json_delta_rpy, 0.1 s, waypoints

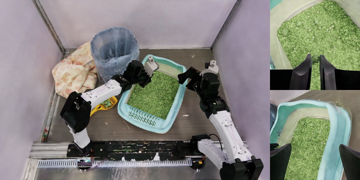R 320 -250 249, 93 9 -36, -9 -89 -44, 87. L 362 -58 175, 48 -71 -51, -85 -53 -6, 13. Camera -154 28 978, 49 0 -87, -1 -100 0

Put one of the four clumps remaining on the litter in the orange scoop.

{"right": {"position": {"x": 0.2, "y": -0.3, "z": 0.4}, "rotation": {"roll": 0.0, "pitch": -0.1, "yaw": -0.1}}, "left": {"position": {"x": -24.6, "y": 89.1, "z": 38.6}, "rotation": {"roll": -5.2, "pitch": -5.0, "yaw": 6.0}, "grip": 0.08}}
